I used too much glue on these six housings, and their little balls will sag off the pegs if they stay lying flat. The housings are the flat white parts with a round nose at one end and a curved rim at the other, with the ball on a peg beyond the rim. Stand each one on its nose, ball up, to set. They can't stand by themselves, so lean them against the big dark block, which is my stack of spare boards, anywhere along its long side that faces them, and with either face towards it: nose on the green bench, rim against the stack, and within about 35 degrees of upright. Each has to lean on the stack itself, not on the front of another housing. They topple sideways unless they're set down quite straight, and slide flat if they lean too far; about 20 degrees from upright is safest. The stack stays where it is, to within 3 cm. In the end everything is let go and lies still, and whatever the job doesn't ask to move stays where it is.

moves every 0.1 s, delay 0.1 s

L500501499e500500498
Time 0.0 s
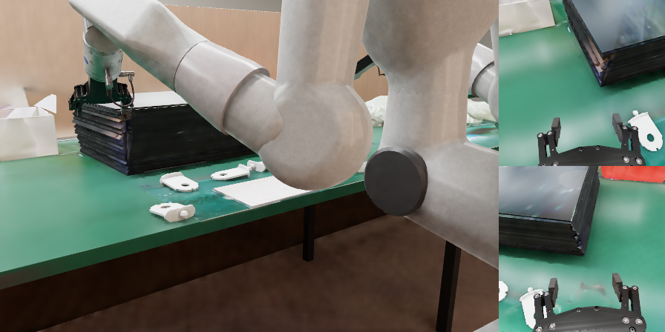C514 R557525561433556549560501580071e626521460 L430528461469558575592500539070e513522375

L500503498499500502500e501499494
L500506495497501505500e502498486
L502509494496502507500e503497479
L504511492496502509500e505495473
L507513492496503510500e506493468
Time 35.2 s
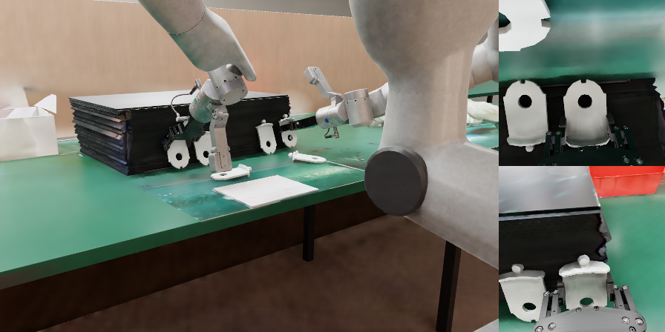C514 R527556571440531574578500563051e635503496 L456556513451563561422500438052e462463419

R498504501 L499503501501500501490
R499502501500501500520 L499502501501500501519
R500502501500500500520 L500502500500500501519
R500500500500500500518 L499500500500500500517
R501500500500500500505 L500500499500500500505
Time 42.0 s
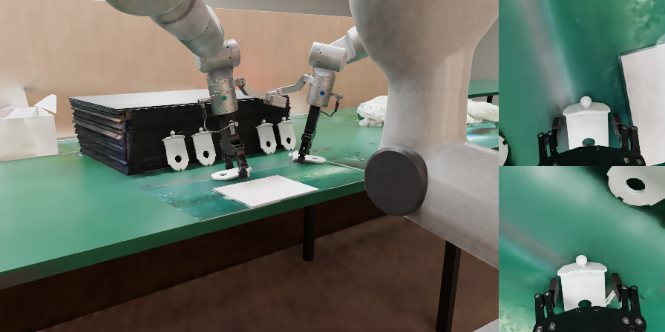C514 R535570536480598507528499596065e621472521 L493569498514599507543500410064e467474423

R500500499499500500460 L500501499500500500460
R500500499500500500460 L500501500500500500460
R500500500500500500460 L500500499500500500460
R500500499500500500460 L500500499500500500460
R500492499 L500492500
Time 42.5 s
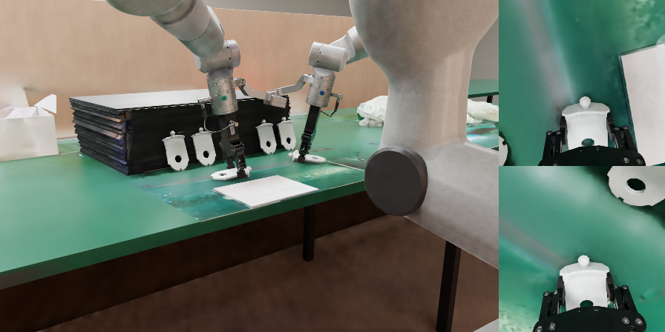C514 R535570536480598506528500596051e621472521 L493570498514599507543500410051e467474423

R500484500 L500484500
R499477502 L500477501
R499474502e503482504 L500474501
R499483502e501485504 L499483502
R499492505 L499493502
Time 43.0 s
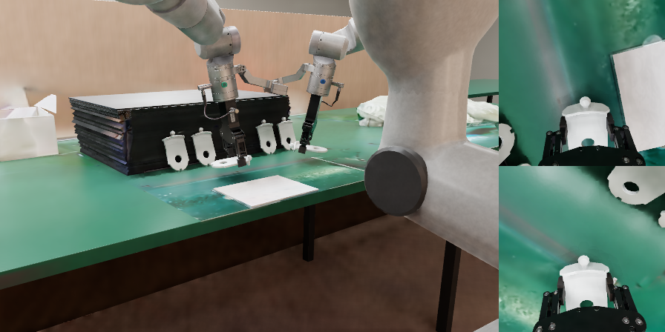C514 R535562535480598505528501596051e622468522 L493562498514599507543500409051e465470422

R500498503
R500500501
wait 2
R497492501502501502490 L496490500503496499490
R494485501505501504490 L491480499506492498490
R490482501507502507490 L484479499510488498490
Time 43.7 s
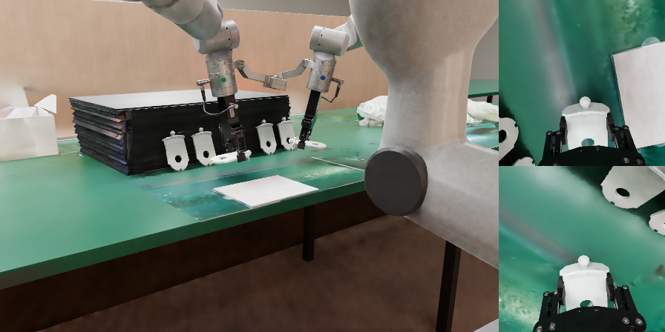C514 R534558536478597510529497596051e623466522 L491557498515598511548503412051e463470417

R488482500508502508490 L482483499512486498490
R486485499508503508490e505496500 L482489497512485497490
R484486499509503508490e503498500 L483490497512485496490
R482488500509503509490 L482492496512485496490
R480490499509503510490 L481493496512485497490
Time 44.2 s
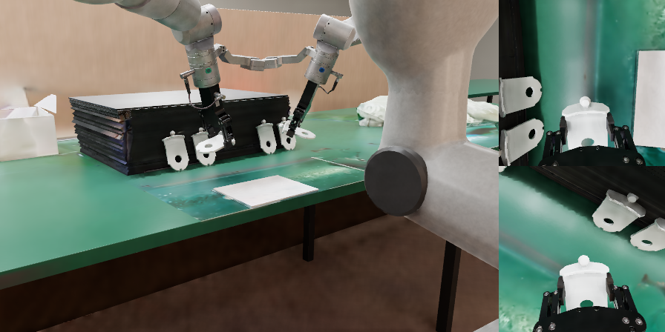C514 R527551537466591525535488593051e625466522 L483551498513593534567517428051e457473400

R481494498508503509490 L481495495512484497490
R479495497508503509490 L481496496512485497490
R478497499508503509490 L481497495512485497490
R478499498507503510490 L481497496512485496490
R478502499507504510490 L481499495511485496490
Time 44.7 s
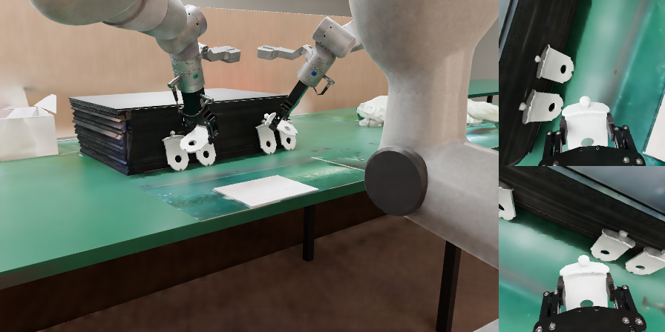C514 R516547538453578541544480588051e623470521 L473547497505582557585527454051e458480383

R479505500507504509490 L479500496512485497490
R480507499506504510490 L480501497512485497490
R481508500506504510490 L480502496511485497490
R485511501505504510490 L480503497512485497490
R485511502505505510490e490524490 L480503497512485496490e514516483
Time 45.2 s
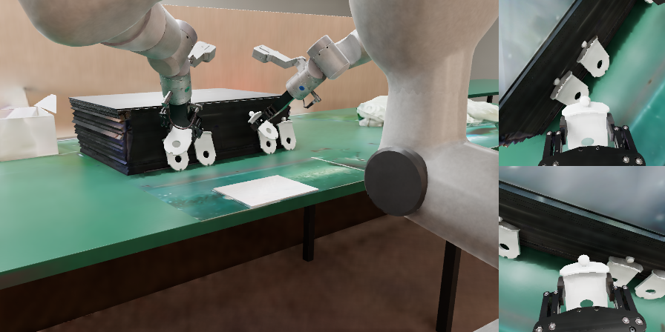C514 R505547540443561554554479581051e617478519 L462546497491567573595529485051e462486371

R489511503505505510490e492524489 L480506497511485496490
R490511501504505511490 L479507498512484496490
R494511502504506511490 L481508500512484497490
R494510501503506510490 L481510500511485497490
R495510500503505510490 L483510502512485496490
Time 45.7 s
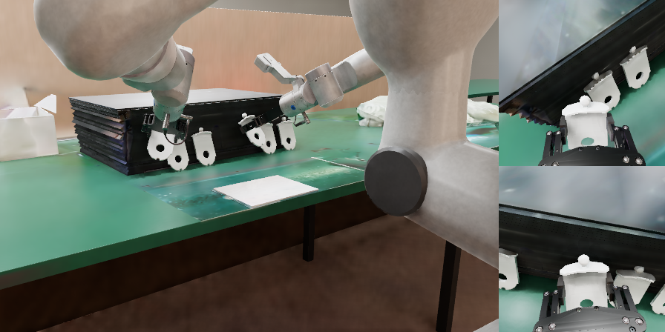C514 R500550543438543565566483574051e613488515 L451547496473550582596524517051e469493366

R495508501503505511490 L483511503512484496490
R498509501502506511490 L488511504511485496490
R498508501502506511490 L491510504511485496490
R497507501502505510490 L493508504512485497490
R497507501501504508490 L495508503512485497490
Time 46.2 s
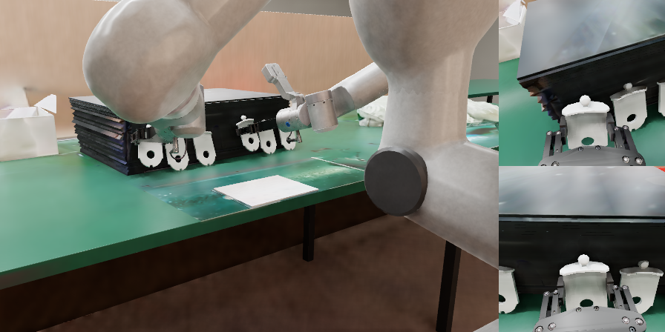C514 R498552544437526573575494566051e608496509 L443551498453534581588511547051e477503369

R499505500500502504490 L498507501507491498490
R499504500500502502490 L499506502504494498490
R498503502500502503490 L495504502505493499490
R498503501 L497504503505494499490
R498504501 L498506502502497499490
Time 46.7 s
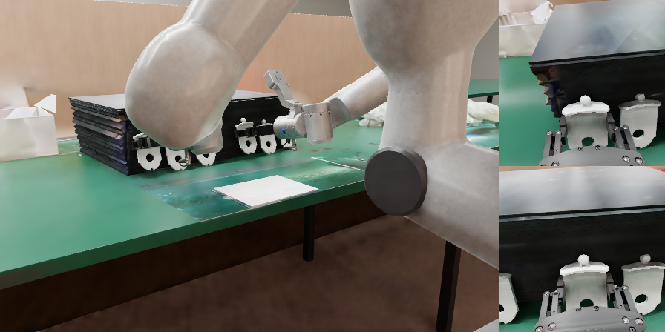C514 R497554545439521576578499563051e605499506 L441553500441526576579501561051e483510374

R498503502 L497505503
R498503502 L497503503
R499502501 L498500502
hold
hold
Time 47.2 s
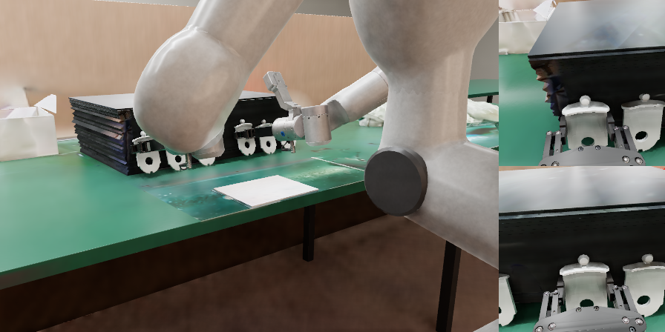C514 R496555546438521576578499563051e604500506 L441555501440526576578501562051e485511376

hold
R499503500 L498502502
R498504502 L498504503
R498504502 L498504503
R498504502 L498503503
R499503501500501500520 L499502502500500500520
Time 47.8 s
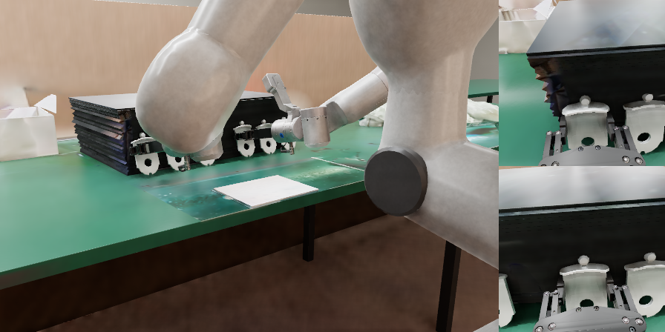C514 R495556546438521576578500563051e604500505 L440556501440526576578500562051e485511377

R500501500500501500520 L500501501500500500519
R500500500500500500518 L501500500500500500518
R500500500500500500505 L501500500499500500505
hold
hold
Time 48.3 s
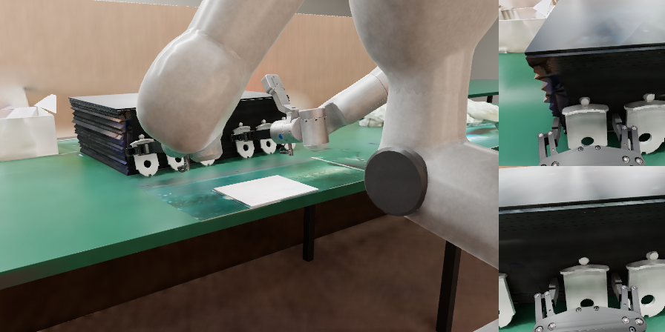C514 R495557546439521576578500563070e603500505 L439556502440526575578501562069e485511378

hold
R503498497 L503498496
R506496493 L506496493
R510492488 L510494487
R513490484 L512491484
R515487482 L515487481
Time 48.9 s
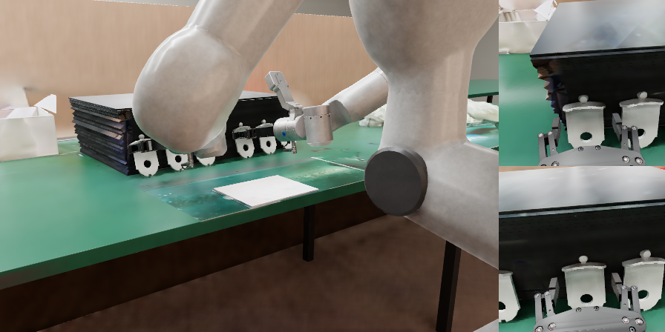C514 R498554543439520577578500562070e606500505 L442554499440526575578501562069e485510374

R516485480 L516485480
R517484480e523502498 L516484479
R517484479e524504495 L516484479
R513494488 L510491487
R505500495 L504498495
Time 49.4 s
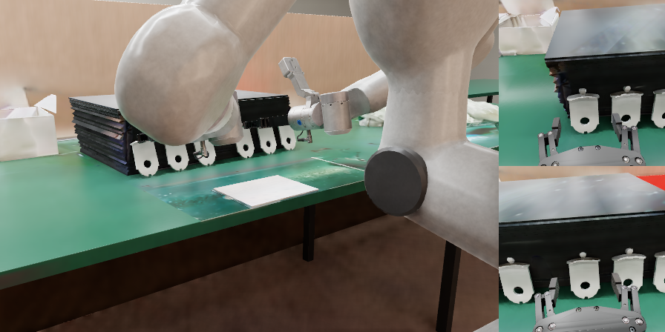C514 R505546533439521576578500563070e614500506 L450546489440526576578501562069e484507364

hold
hold
hold
hold
hold
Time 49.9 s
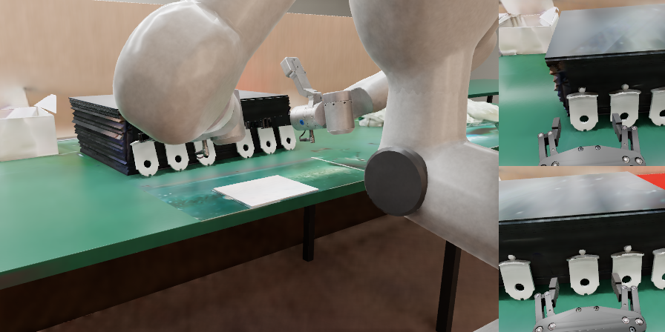C514 R506546533439521576578500563070e615500506 L450546489440526575578501562069e484507363

hold
hold
hold
hold
hold
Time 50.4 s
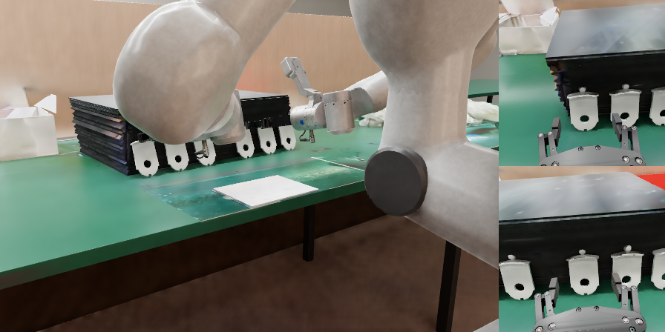C514 R506546533439521576578500563070e615500506 L450546489440526575578501562069e484507363

hold
hold
hold
hold
hold
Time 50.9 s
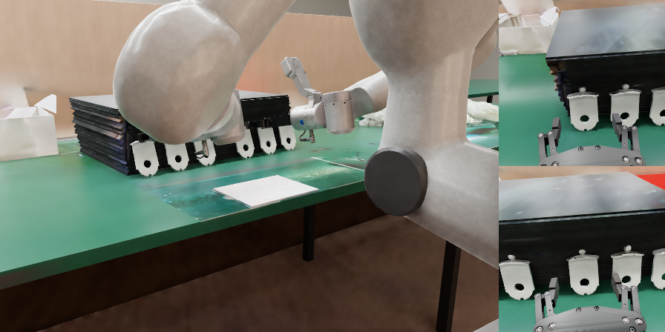C514 R506546533439521576578500563070e615500506 L450546489440526575578501562069e484507363

done
